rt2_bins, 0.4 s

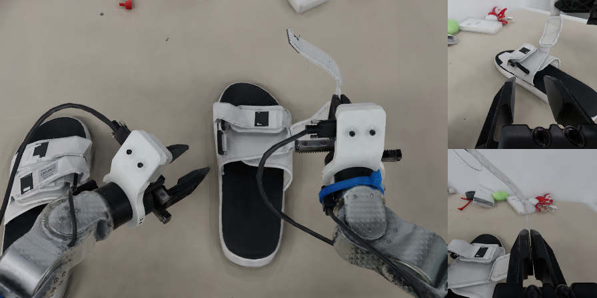R 396 -136 133, 99 -7 -14, -6 -100 7, 2. L 353 44 92, 55 -76 -34, -81 -59 1, 34. Camera 83 28 661, 45 -4 -89, -8 -100 0

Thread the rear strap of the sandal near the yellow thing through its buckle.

0 131 139 131 72 129 140 255 128 128 128 128 128 128 146
